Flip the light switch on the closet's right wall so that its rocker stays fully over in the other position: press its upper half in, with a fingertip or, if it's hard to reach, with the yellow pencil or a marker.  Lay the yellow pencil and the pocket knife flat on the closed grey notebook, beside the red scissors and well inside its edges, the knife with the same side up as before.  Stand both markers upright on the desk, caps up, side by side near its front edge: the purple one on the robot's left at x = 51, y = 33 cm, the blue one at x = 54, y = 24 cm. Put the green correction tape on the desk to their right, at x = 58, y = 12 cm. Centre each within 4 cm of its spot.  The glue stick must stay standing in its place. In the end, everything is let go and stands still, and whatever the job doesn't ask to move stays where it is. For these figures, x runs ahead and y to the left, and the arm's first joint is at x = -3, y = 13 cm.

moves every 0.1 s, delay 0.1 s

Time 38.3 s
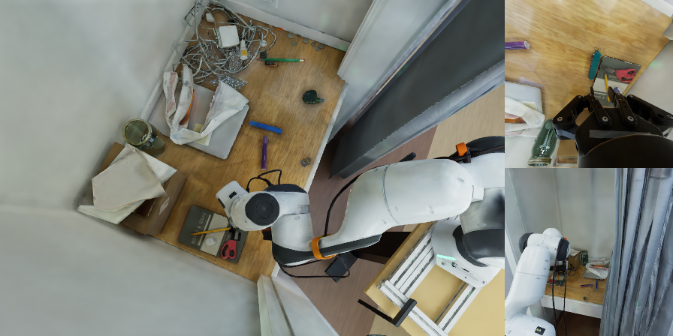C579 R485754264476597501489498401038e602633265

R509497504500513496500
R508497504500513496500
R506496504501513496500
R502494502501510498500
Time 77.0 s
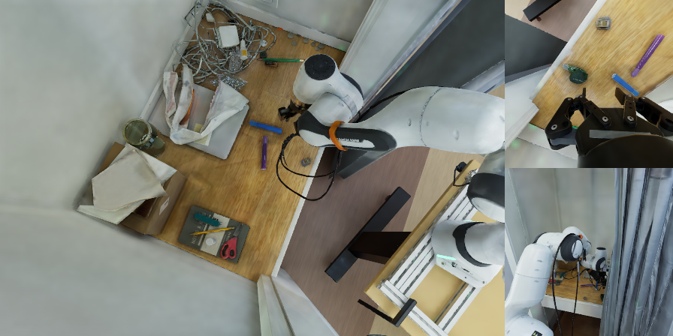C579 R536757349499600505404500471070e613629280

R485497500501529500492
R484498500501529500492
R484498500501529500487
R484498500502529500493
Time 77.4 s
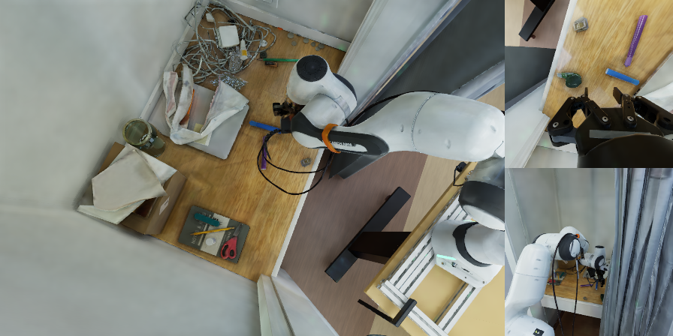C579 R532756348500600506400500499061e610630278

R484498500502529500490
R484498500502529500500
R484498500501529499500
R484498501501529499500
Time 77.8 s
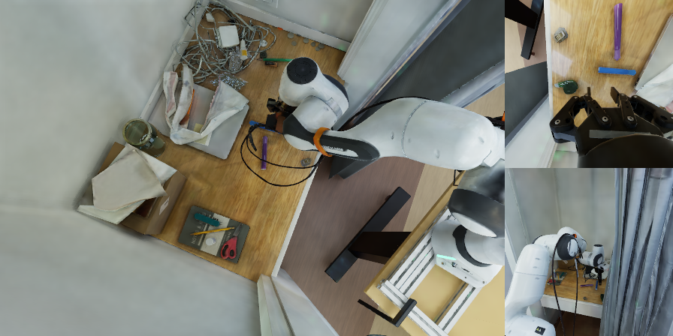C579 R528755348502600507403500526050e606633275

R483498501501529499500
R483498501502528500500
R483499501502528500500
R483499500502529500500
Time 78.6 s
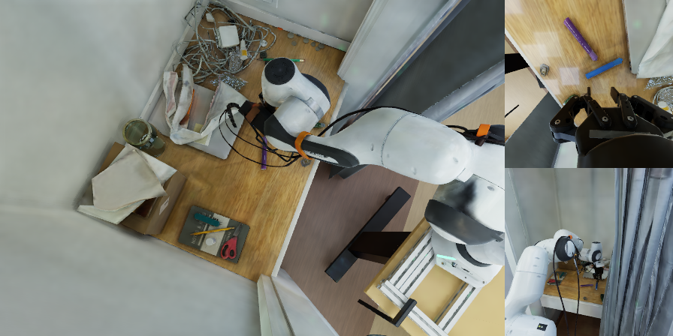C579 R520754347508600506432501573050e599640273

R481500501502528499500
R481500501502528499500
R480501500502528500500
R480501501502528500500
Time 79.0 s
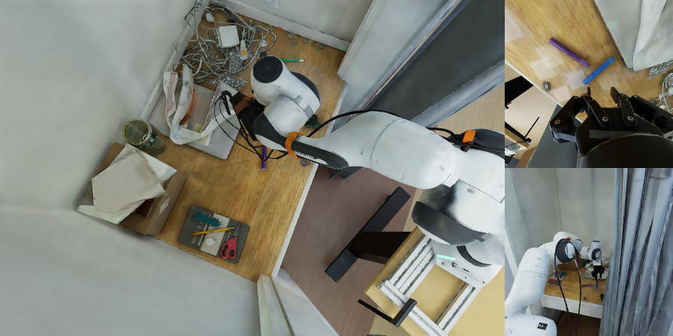C579 R516754347511599505451501587050e596645273

R480501501501528499500
R480502500501528499500
R484501501501521500500
R484502501501519500500
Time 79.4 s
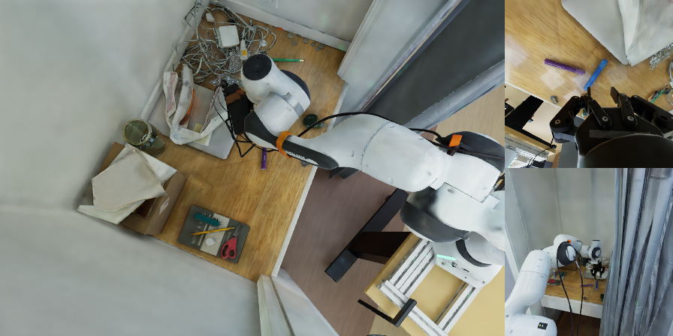C579 R512755346513599502479501598050e593651273

R486502501501518500500
R486501501501518500500
R485502501501519500500
R485502501501519500500
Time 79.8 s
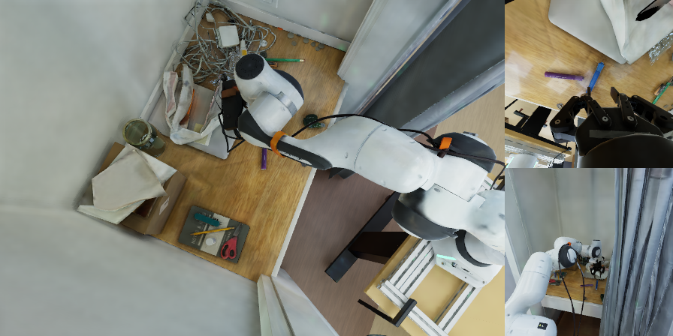C579 R509756346515599500496500600050e592656275

R487502501500515501500
R489502502500511501500
R490501502500509501500
R492500501500507501500
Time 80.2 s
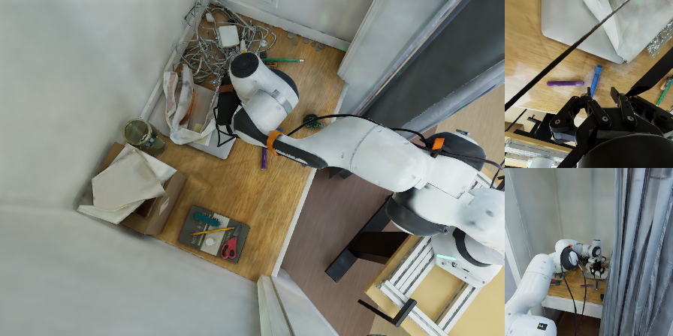C579 R508757346515599498508500600050e591660276

R493499500500504501500
R494498500500503501500
R494498499
R495498500
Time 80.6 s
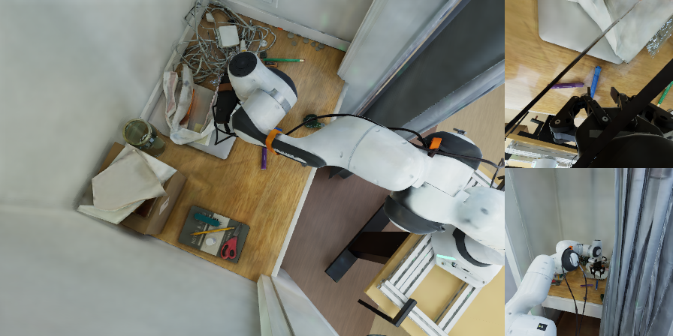C579 R507757347515599498511500599050e591662277

R496498500
R498499500
hold
hold
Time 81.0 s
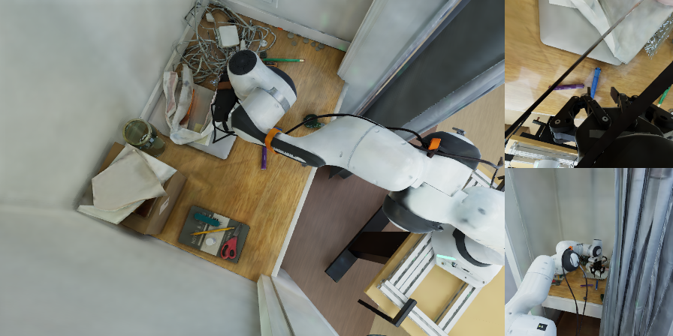C579 R506757347514599498512501599050e591663277

hold
hold
hold
hold
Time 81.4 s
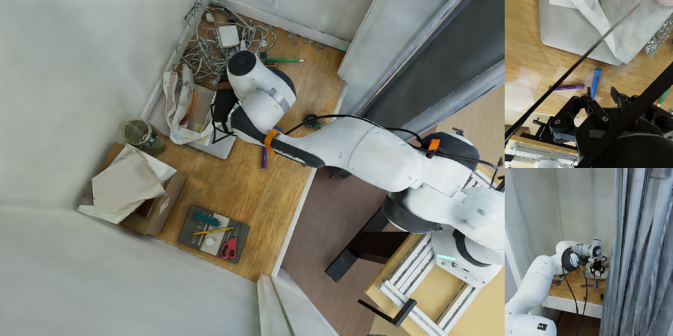C579 R506757347514599498512500599050e591663277

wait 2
R501503499
R501506499
R502514499
R502521499
R502526500501499501494
R502528501501499501494
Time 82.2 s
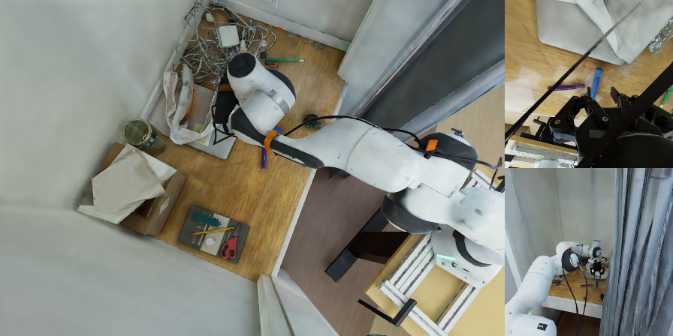C579 R507761346515599497512501599049e590665277

R501526501501499502494
R500522501
R499519501
R499517500
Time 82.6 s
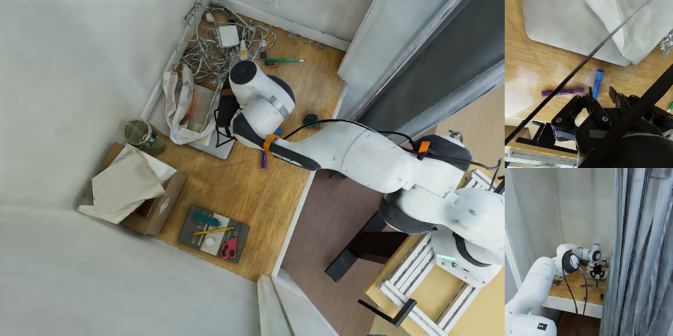C579 R508767346516599498513500599044e590667277

R499516500
R499517499
R499517499
R499517499
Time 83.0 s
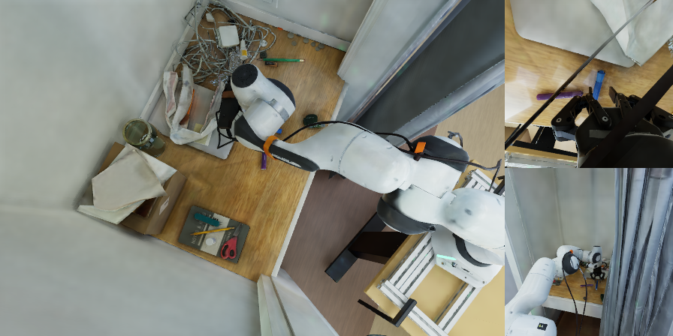C579 R509772347516599498513500599044e589669277

R498514499500498502500e498505496
R497510499500498502500e498504496
R497506500500497502500
R497503501501497502500
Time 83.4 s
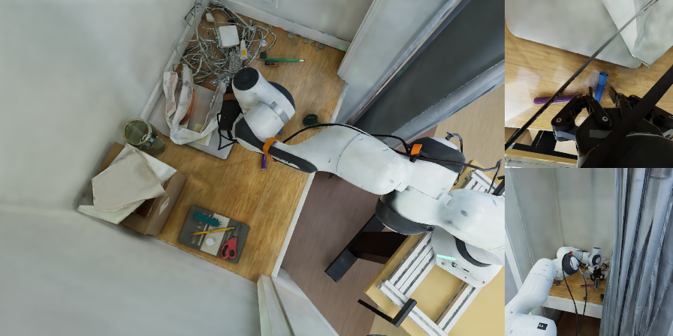C579 R509775346516599498514500599044e589671276

R497502503501497502500
R498501503501497502500
R498502503500497502460
R499502502500498502460
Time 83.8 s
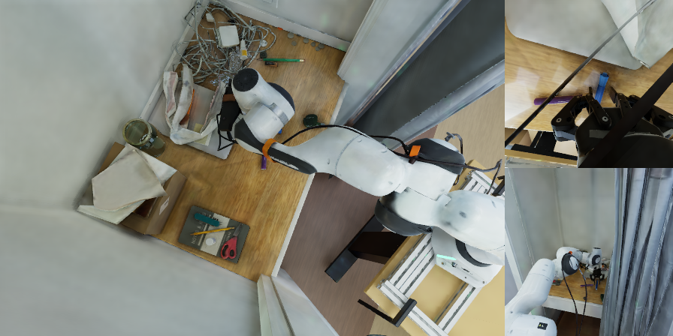C579 R508775346515599498513500599041e589671276

R500502501500498501460
R501501501500499501470
R502502500500500500480
R502502499500500500484
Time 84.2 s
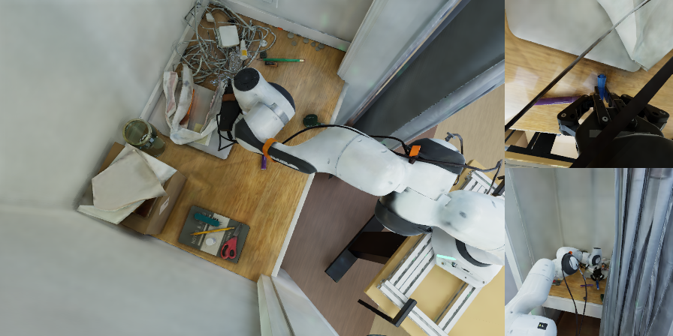C579 R508775346514599499511500599017e589671276

R502502499500500500484
R502502499500500500484
R502502499
R502502499
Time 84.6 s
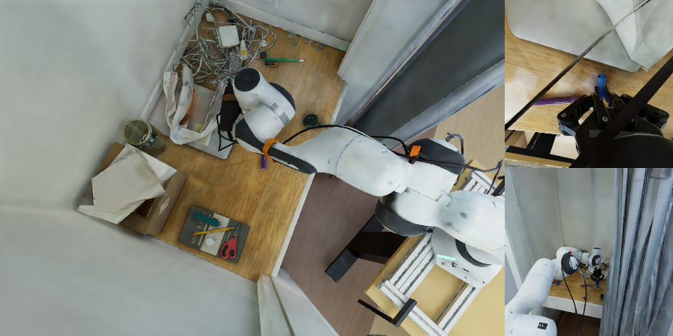C579 R508775346513599499511499599017e589670276

R502502499
R502502499
R502499499
R502497499
R502486499
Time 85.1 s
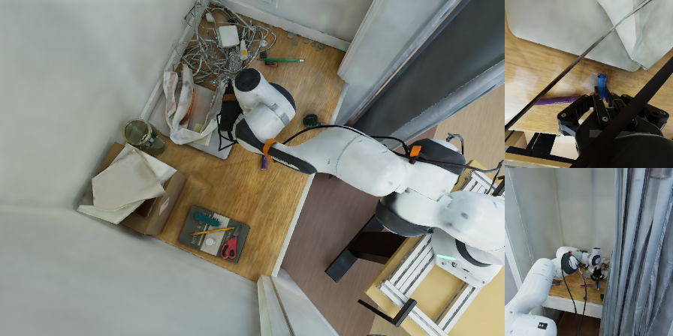C579 R508775347513599499511499599017e589670276

R501476499
R500464499
R499452498
R499451497
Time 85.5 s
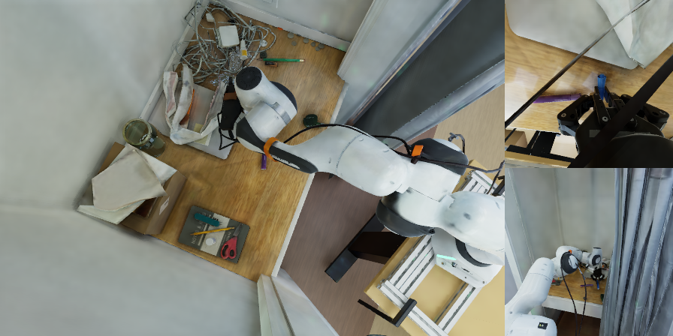C579 R508772347513599499511499599017e589667275

R500455496
R502467496
R503477497
R503485498
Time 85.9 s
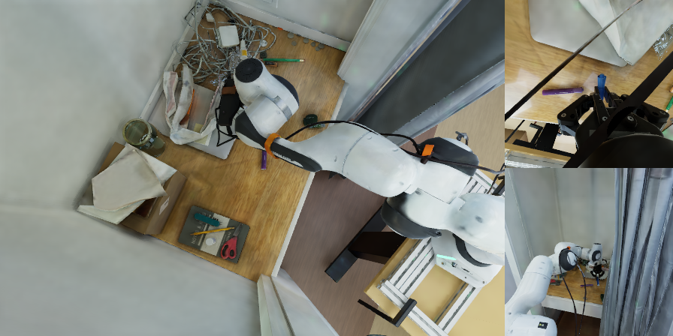C579 R507764347512599499512500599017e589663274

R503487498
R502487498
R501486499
R500488500
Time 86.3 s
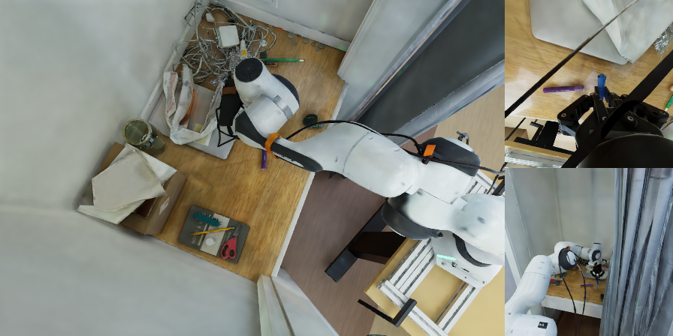C579 R508762346513599498511500599017e590662274

R499493501
R499498501
R499502501
R499503501
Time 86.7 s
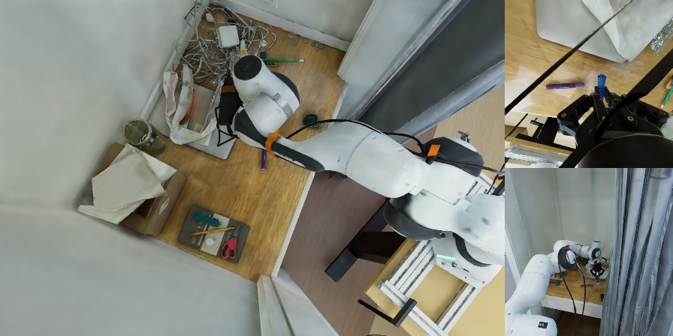C579 R508760346514599498511500599017e590661274

R499503501
R499503501
R499503501
R499503501
R499503501
R498502501
R498501501
R497500502
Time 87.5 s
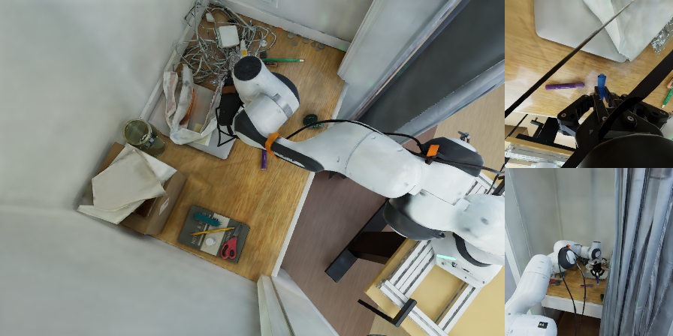C579 R509760346514599498511500599017e590661274

R497500502
R498500502
hold
hold
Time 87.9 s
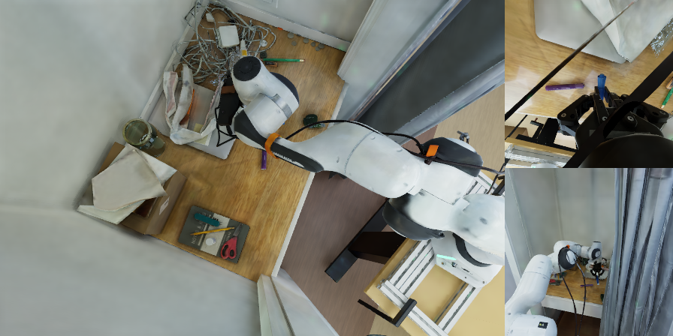C579 R508760346514599499511500599017e590661274

hold
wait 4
R501500498499500502490
R502499497499500504490
R505498494499500509490
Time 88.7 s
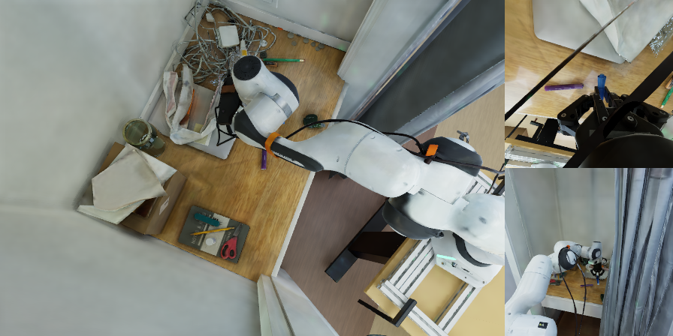C579 R508761347513599499511499599017e590660274

R508496489499500515490
R515491481498499521490
R521487473496499525490
R528483467495499527490
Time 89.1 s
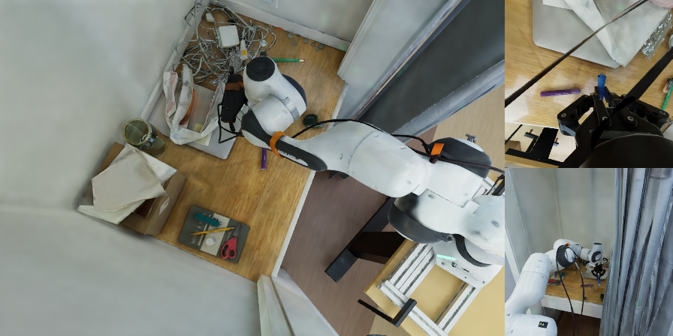C579 R506761349497600502512498599017e592653272

R534482463495499528490
R538481461495499528490
R541480460495499527490
R546478460494499526490
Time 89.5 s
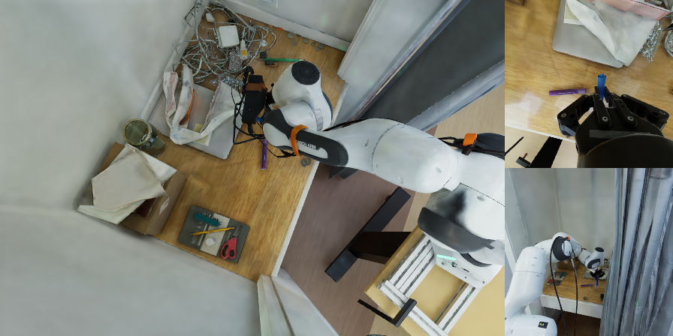C579 R511759342469595498511506599017e601638270

R549475460493500526490
R552474461494502525490
R554474462495504524490
R551476466499507523490
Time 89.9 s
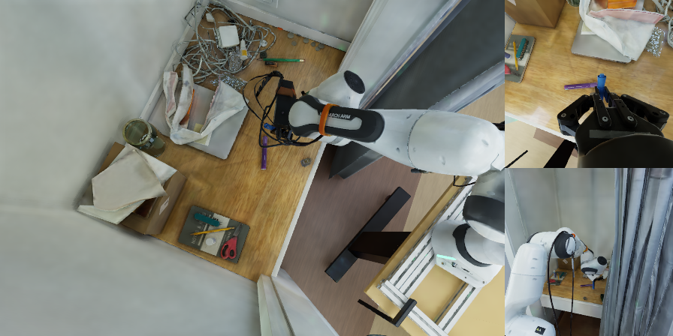C579 R520755334444582491511518598017e612626274

R547480469502508522490
R540484474506509522490
R534487477508509521490
R528489482510509522490
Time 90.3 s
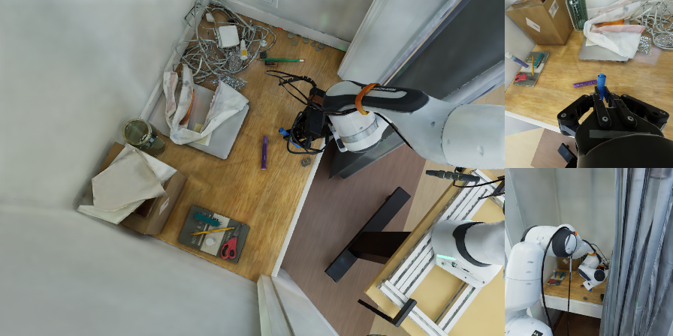C579 R528751328426567500516518597017e621619274

R525490486512509521490
R524491491513509521490
R524492494514510521490
R524492495515510521490
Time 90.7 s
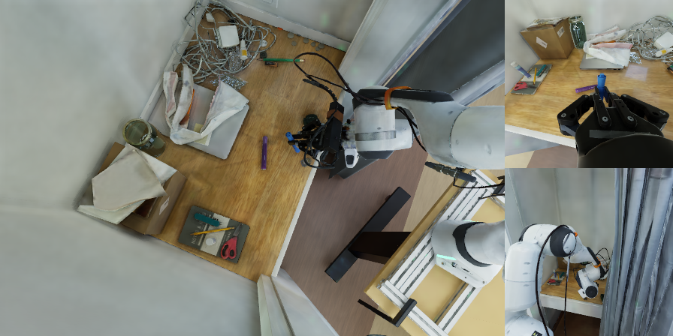C579 R530749325414550510520514597017e623618274

R524494496516510520490
R523499496515509518490
R522504497514509517490
R520513499512508512490
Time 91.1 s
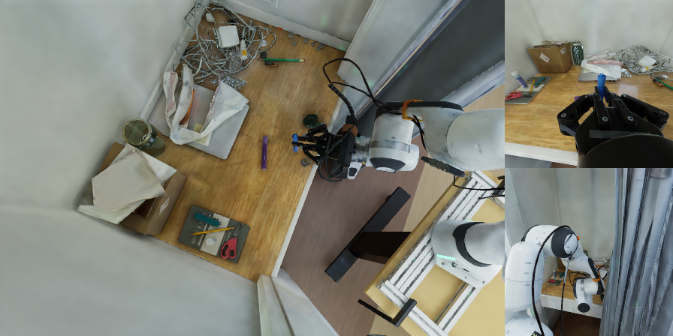C579 R533746324406526522525506597017e622619276

R518520500509507508490e485524524
R515525501506505504490e489522524
R512523502504504501490
R511520504503504499490
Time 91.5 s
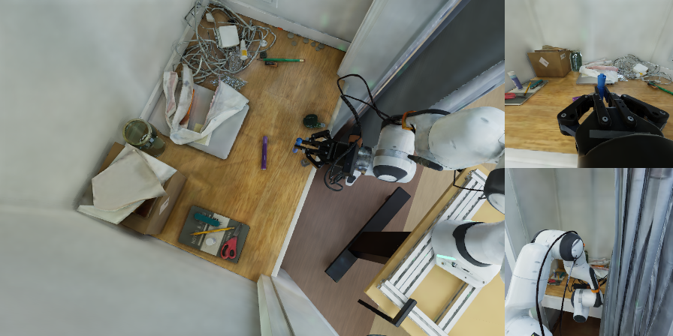C579 R536751323405513528528502596017e618626282

R508517503502503499490
R506514501502502499490e501509513
R506513500502502498490e503508514
R508513501502502498490
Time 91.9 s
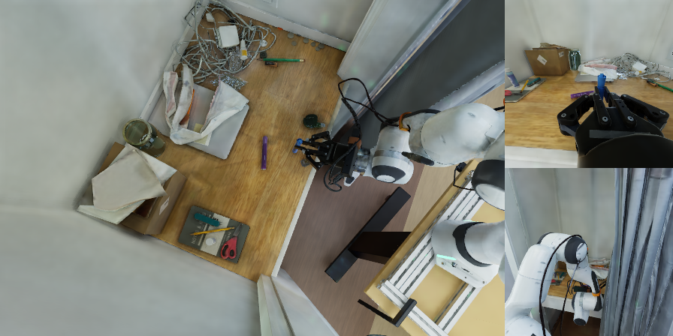C579 R535754323405513529529502596017e617629286

R509514501502502498490
R509512499502501498490
R508511497
R507509497e506503510
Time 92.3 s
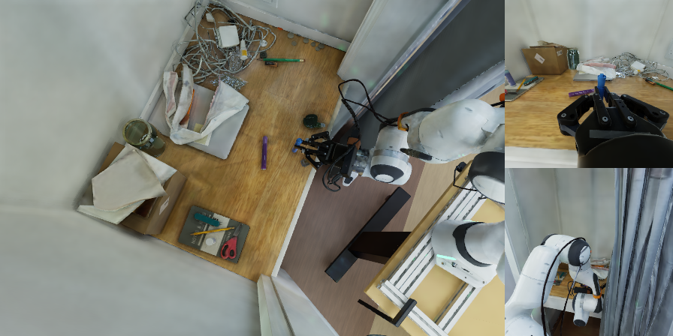C579 R536756324405512530530501595017e617631288

R507507497e507501509
R508507497
R509507498501500497490
R509507497501500497490
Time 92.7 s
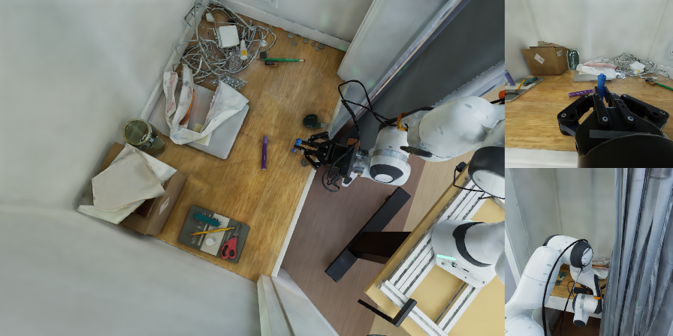C579 R536756325405511530531501595017e618632290

R508507496500500497490
R508507496500500497490
R508507497499501497490
R508507497499501497490
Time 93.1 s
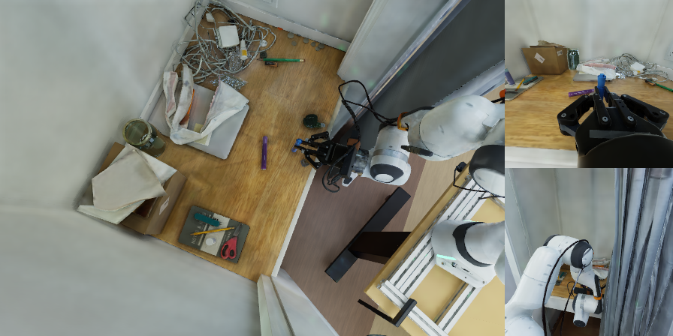C579 R536756324405511530530500595017e618632291

R507507497499501497490
R507507497499501497490
R507507497499501497490
R507507497499501497490
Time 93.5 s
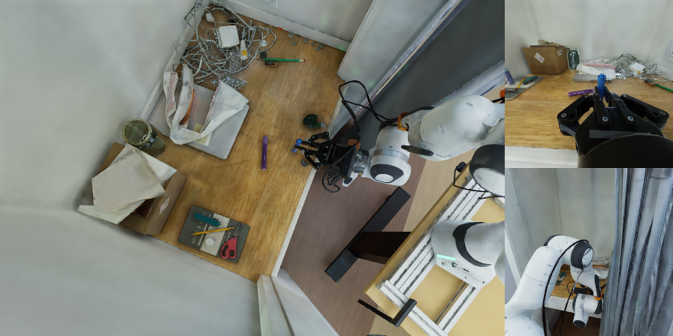C579 R536756324405511530530499595017e618632291

R507507497499501497490
R507507497498501497490
R507507498498501497490
R504504499498501497490
R501502501498501497490
R501502501498501497526
R501502501498501497526e504497500
R501502501498501498526e504497501
R499497502499501500516
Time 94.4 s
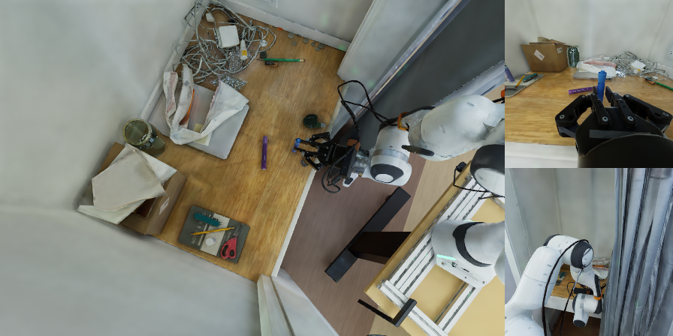C579 R537758324406515530530500595035e619632291

R498494502500500501507
R497494501
R496494500
R496494500
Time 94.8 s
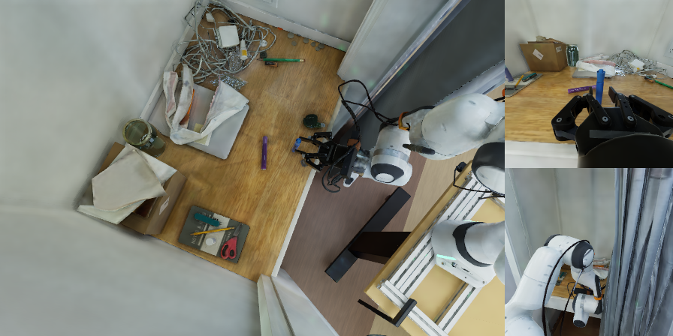C579 R537758324406515531531500595042e619632291

R497494501
R498495502
R499496502
R500498501
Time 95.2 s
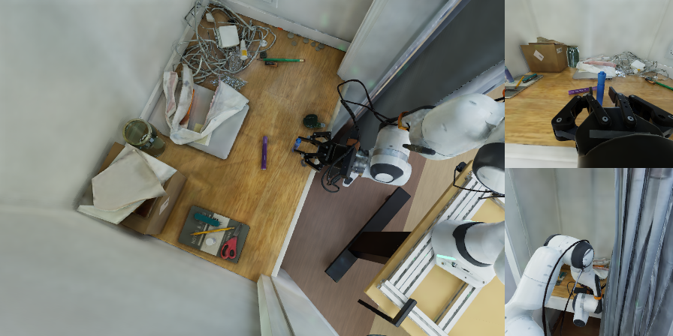C579 R536757324406514530531500595042e619631291

R502497500500500500505
R503495499499500500505
R508484497499500500512
R512474495499500499508
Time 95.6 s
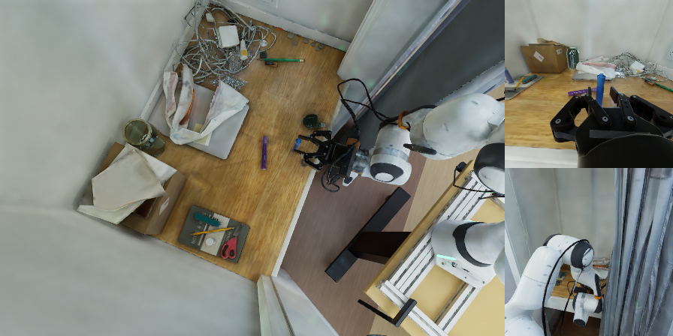C579 R536756325406513530531499595048e620630291

R514460494498500497510e533460476
R515448493497499495500e542450464
R506443496495497491500
R499443499494495487500
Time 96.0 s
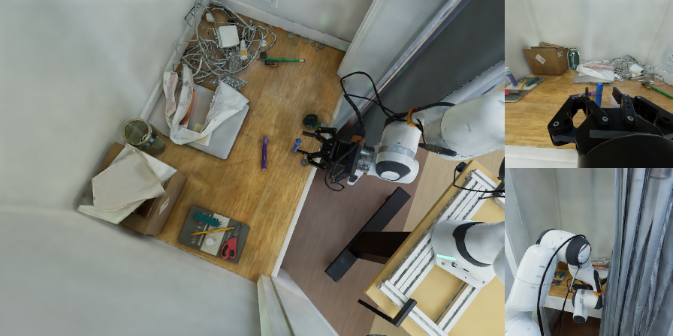C579 R538746324406518529529498596059e628621284

R488451501494492483500
R480459503494489481500
R475472504494486481500
R472484505494484482500
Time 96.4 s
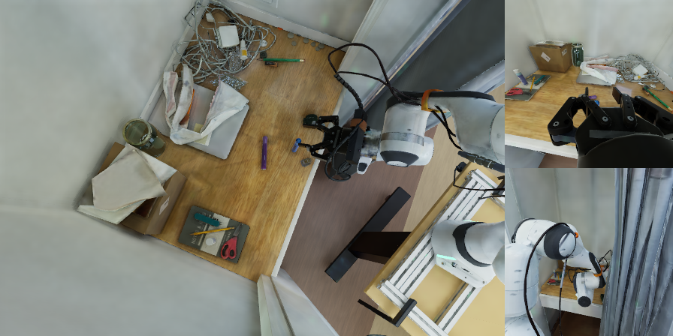C579 R535732326409537518518497598059e637611273

R473496505495482483500
R474506505496481484500
R475513504496479486500
R475519503497479487500
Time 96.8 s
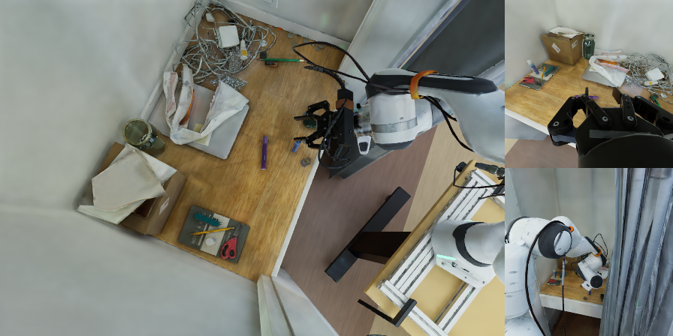C579 R529728328415553499496496600059e637610272

R476524503497478488494
R477526504498478488494
R478527503498477489495
R479526502497476491500
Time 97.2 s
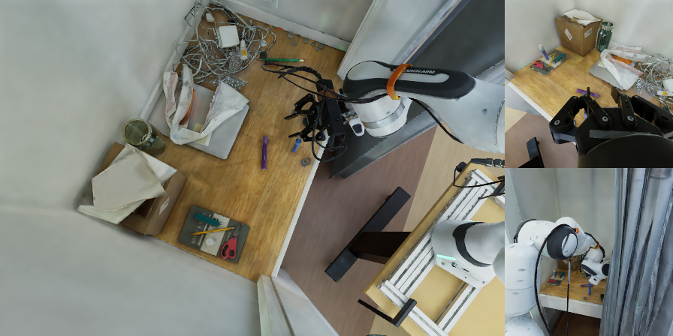C579 R525731329425564482472495596053e633614277

R480527500497475491500
R480528499498475491500
R481530498498474491500
R480530497499474492500
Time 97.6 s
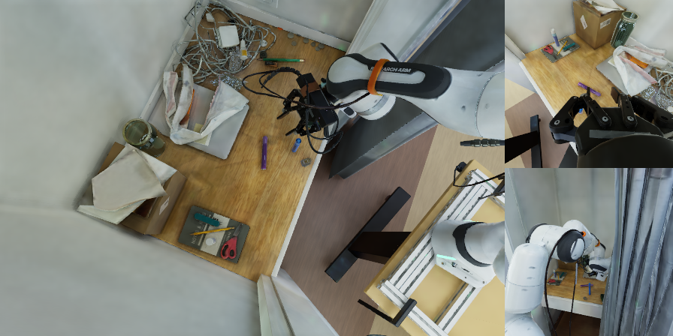C579 R522734331436570468451495587053e629619282

R481531497499474492500
R483532497500474492500
R484533497500474492500
R484533497500473492500
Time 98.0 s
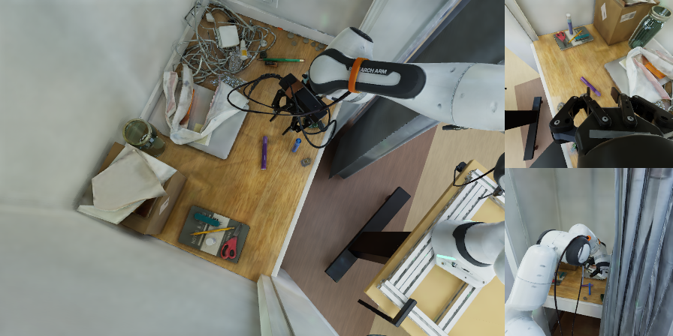C579 R518740332453576456428495569053e621627288

R485533497501473492500
R486534497502472493500
R487535497502472494500
R488535497503471494500
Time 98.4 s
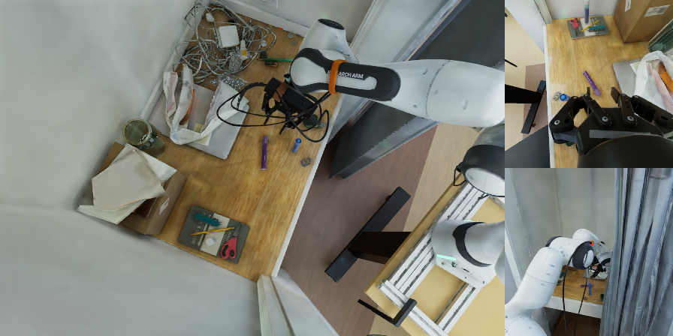C579 R516744333468581451414497551053e615636292

R489534497503472495500
R490532497502475495500
R492530496501478496500
R495525495500484496500
